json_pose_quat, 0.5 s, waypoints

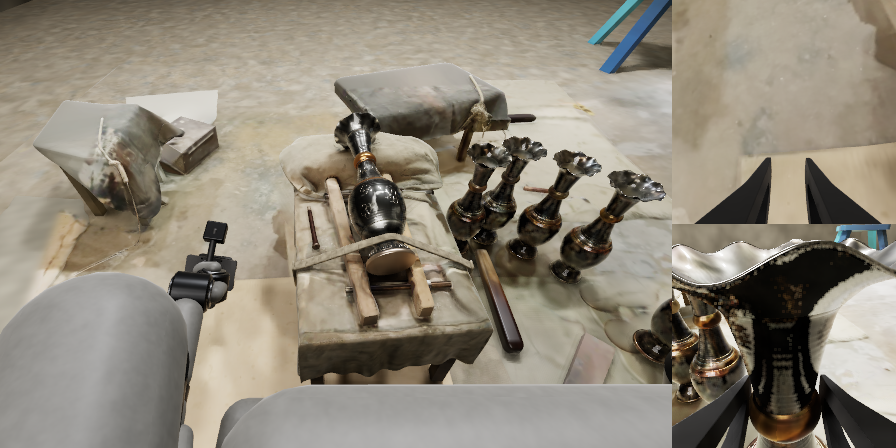R 381 -634 248, 97 -23 -2, -23 -97 0, 43. L 544 335 99, 73 11 -68, -3 -98 -19, 21. Base. Camera 63 61 732, 70 0 -71, 0 -100 0
{"right": {"position": [0.381, -0.634, 0.248], "rotation": [0.082, 0.709, -0.083, 0.696], "gripper": 0.043}, "left": {"position": [0.544, 0.335, 0.099], "rotation": [0.081, -0.914, 0.051, -0.393], "gripper": 0.021}, "base": [0.000, 0.000, 0.000]}

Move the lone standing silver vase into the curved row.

{"right": {"position": [0.415, -0.637, 0.246], "rotation": [0.094, 0.708, -0.100, 0.693], "gripper": 0.000}, "left": {"rotation": [0.080, -0.914, 0.050, -0.394], "gripper": 0.022}, "base": [0.000, 0.000, -0.004]}
